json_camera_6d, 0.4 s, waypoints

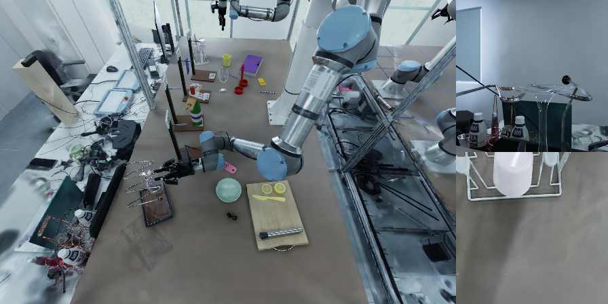R -58 -1125 1774, -7 55 83, -25 -81 52, 88. L -335 109 922, -97 20 -16, -26 -78 57, 40. Camera 996, 2 -59 -80
{"right": {"position": [-0.058, -1.125, 1.774], "rotation": [-0.966, 0.174, -0.193, -0.251, -0.815, 0.523], "gripper": 0.088}, "left": {"position": [-0.335, 0.109, 0.922], "rotation": [0.005, -0.590, -0.807, -0.257, -0.781, 0.570], "gripper": 0.040}}

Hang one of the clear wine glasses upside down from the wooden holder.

{"right": {"position": [-0.058, -1.125, 1.774], "rotation": [-0.966, 0.174, -0.193, -0.251, -0.815, 0.523], "gripper": 0.088}, "left": {"position": [-0.366, 0.116, 0.917], "rotation": [0.017, -0.594, -0.804, -0.258, -0.779, 0.571], "gripper": 0.040}}
